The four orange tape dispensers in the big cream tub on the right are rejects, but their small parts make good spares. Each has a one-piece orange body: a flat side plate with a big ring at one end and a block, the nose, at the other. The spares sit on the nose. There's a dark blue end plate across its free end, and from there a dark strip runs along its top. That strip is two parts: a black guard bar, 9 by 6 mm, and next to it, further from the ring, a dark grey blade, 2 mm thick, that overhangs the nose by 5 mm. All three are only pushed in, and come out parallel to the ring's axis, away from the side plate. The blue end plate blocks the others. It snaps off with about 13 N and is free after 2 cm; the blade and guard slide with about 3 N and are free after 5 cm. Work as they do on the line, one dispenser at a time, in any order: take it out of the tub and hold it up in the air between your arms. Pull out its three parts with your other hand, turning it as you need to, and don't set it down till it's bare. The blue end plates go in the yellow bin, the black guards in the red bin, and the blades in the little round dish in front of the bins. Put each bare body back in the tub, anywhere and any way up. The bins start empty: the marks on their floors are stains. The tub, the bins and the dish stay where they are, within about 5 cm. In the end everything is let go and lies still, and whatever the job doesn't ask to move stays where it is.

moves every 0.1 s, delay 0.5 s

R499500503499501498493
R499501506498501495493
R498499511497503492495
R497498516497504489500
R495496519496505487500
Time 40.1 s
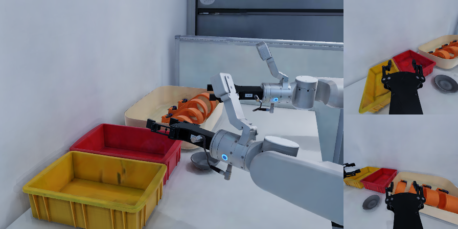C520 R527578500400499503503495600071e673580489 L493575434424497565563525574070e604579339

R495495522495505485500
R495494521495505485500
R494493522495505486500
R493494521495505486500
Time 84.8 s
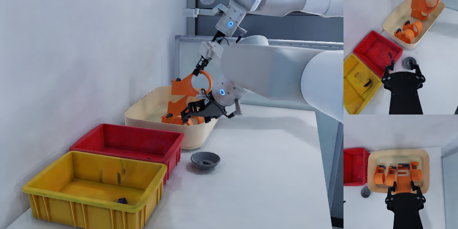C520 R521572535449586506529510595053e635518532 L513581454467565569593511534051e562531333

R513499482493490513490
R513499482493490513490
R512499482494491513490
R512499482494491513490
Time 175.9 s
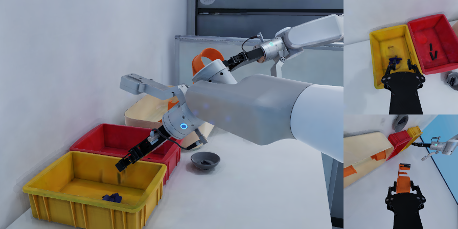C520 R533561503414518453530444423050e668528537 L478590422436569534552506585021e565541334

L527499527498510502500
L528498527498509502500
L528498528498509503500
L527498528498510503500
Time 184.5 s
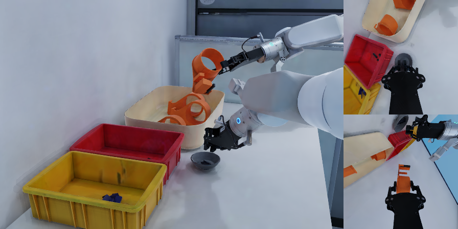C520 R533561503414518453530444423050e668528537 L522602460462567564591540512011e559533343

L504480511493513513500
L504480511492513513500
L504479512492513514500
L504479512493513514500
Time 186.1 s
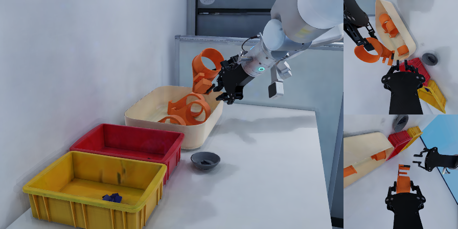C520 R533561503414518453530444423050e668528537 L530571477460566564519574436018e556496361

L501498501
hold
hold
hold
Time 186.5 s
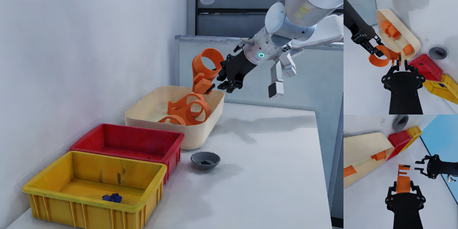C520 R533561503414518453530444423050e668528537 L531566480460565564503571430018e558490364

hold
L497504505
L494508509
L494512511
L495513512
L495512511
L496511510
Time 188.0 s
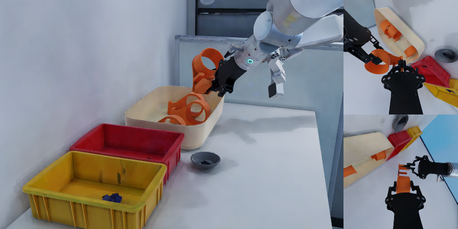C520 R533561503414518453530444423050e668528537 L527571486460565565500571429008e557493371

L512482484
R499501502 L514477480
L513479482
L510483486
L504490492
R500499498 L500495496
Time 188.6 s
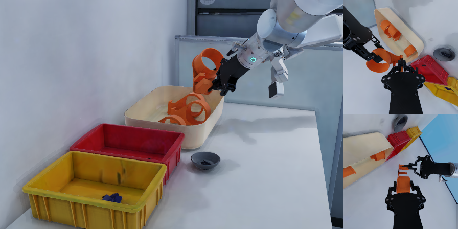C520 R534561502414518452531444423050e668528537 L529568482460565564501571429008e558491367

R500499498 L499499498
hold
L498499499
hold
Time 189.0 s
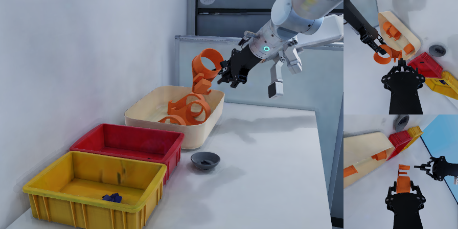C520 R533562503414519453530444423050e668528537 L533562477460565565500571429008e559487361

hold
L496501498501497498492
L494503498502495497492
L490507496504491495492
L487510495506488494492
R500500500487503492490 L485513494507486493492
R500500500474505485490 L484514494507485492492
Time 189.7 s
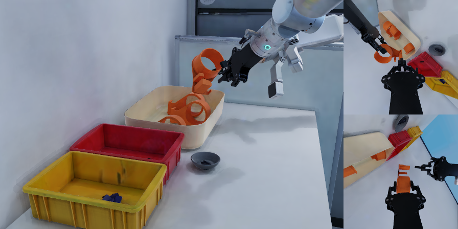C520 R533562503414518453530444423050e668528537 L533561477460565565501571429008e559487360

R500499500465507480490 L484515493507484491492
R500501502459509477490 L483514493508484491492
R500501501458509476490 L484514493508485491492
R501503501458509475490 L483515493507485492492
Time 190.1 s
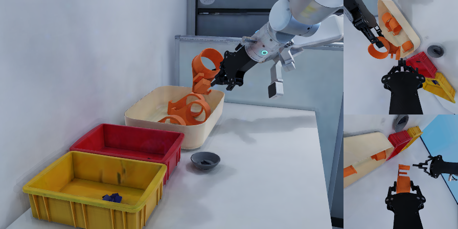C520 R533562503414519453526436427050e668528537 L527564474454564562519575437008e557492359

R500501501458509476490 L483515493507484492492
R501502501459509476490 L484515493508484491492
R501502501459509476490 L484515493508485491492
R500501501458509476490 L483515493507484492492
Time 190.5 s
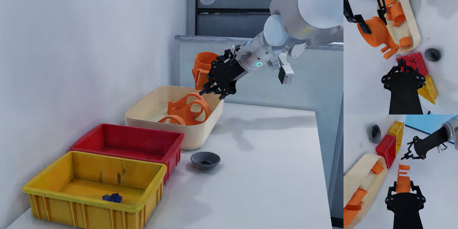C520 R533561502414518452493403476050e668529537 L520569471448563558541578452008e555501358

R501501501458509476490 L483514493507484492492
R501501500458509476490 L485515494508485491492
R501501499463507479490e503508498 L484515494508485491492
R501501500469506482490e503508498 L484515494507484491492
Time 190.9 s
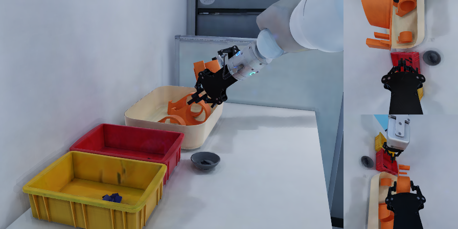C520 R533561502414518453460418540050e668529537 L512574468443564552559576472008e554512357

R498502502483505488490 L485515494507484492492
R495503503496503493490 L485515495508485492492
R488502505498504491490 L485516494508484491492
R483504508497507487490 L484515494508484491492
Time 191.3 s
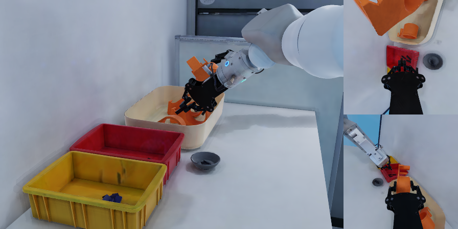C520 R533561502414518453449466579050e668530536 L505579465440565546570571492008e554520358

R480503511498508486490 L485516495508485491492
R479503511498508485490 L485516494507484492492e504513511
R478502511498509485490 L486517494507484492492e504510513
R477502510498510486490 L485515496507485492492
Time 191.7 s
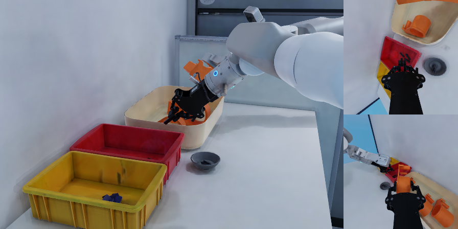C520 R531564503415526455452496588050e667532536 L497584462437568537577560520008e556531360

R477502510497511486490 L485516495508484492492
R477502510497511486490 L486517496508484492492
R477502510498511487490 L488519496508484491492
R477502509499511487490 L487518496508484491492
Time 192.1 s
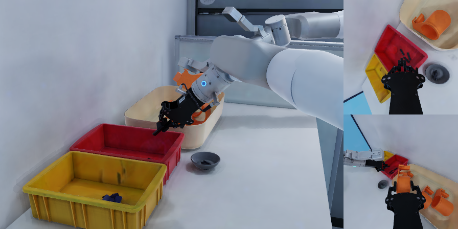C520 R524568508418545465465508593050e658533535 L490590459438572530576548544008e558538364

R477503509499512487490 L487518495507486492492e502500516
R477502508498513488490 L486519495506487493492e501496515
R479507507498513488490 L484515494503492497492
R480512506499513488490 L487512496501496499492
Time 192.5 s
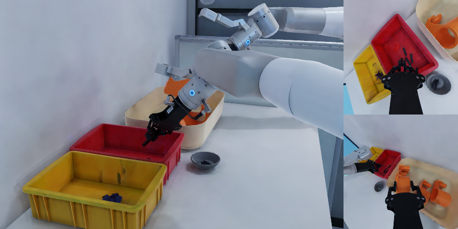C520 R516572513425562476484517597050e645534532 L484596456440576524568533565008e560542370

R486521502500513489490 L493507497
R490527499500513489490e474497481 L498501500
R494534498499511491490e479496484 L500499502
R495533502501509493490 L500499502
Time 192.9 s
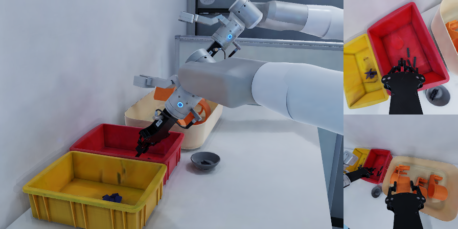C520 R509575517434574488503519598050e632535527 L479603454444580521559521578008e561543375

R497528501500506495490
R497523498500503497490
R498518500 L500499501
R499515500 L500498500
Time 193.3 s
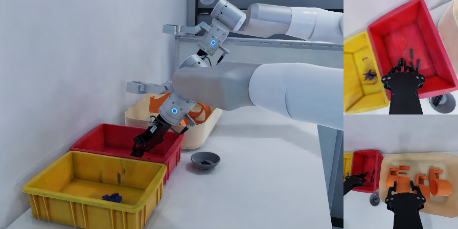C520 R504586518447585500526517595050e619535518 L476606453444580520557520579008e562542377

R500509501499500500514 L500499500500500500514e497494498
R501506501499500500510e500495503 L500501500500500500511e497494498
R501503501500500500508e500493504 L497499497499500501508
R501499505 L499499497
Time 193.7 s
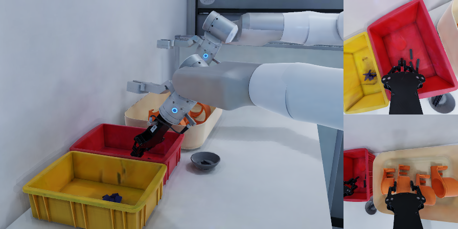C520 R503595519451587503532515594050e615535514 L476606454444580520557520579008e561542378

R502491504 L503492497
R505485502 L506486497
R510469502 L513470495
R513457501 L519458493
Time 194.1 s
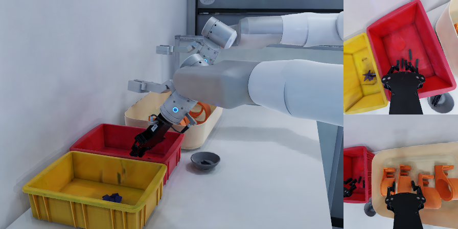C520 R502597518451587502532516594058e614535514 L477605454444580521558521579018e561541377

R515451500500501501512 L521451494502501500540
R517451498500500501512e515481519 L522452494502501500540
R513464498500500501508e512480516 L515464495501500500540e494487485
R508476504 L510477498501500500521e492481488
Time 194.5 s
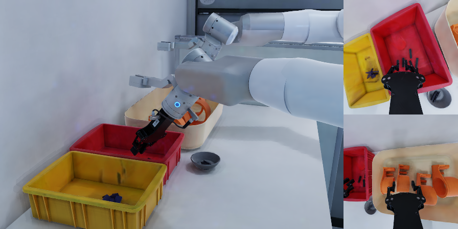C520 R504593518452588503532515594059e616533516 L478600453443580519557521579018e560541375

R504490503 L501487495499500501509
R501497502 L499495498
R501501502
R501501502
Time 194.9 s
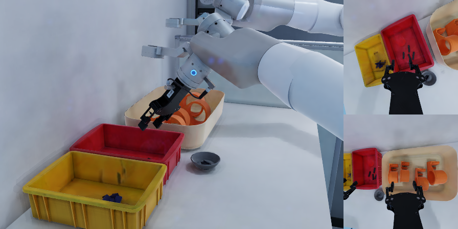C520 R511574516452587502532515593069e620529522 L488581451444580521558519579060e559540367

R501501502
R501501502
hold
hold
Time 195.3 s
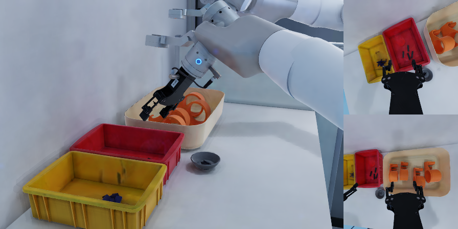C520 R512571517451587503532515593070e622526523 L488578450443580520557520579069e557536365

hold
hold
hold
hold
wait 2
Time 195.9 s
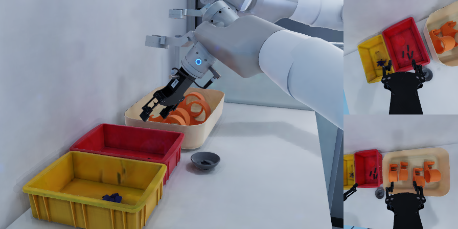C520 R512571517451587503533515593070e622526524 L488578450444580520558520579069e557536365

hold
hold
hold
hold
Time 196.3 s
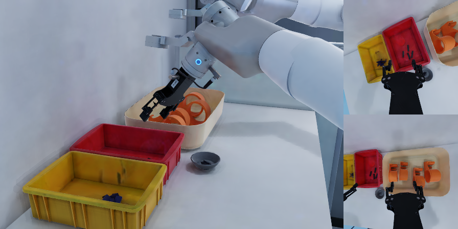C520 R512571517451587503533515593070e622526524 L488578450444580520558520579069e557536365

hold
hold
hold
hold
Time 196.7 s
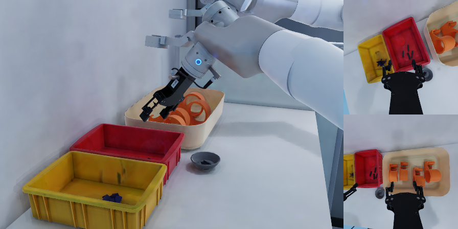C520 R512571517451587503533515593070e622526524 L488578450444580520558520579069e557536365

done
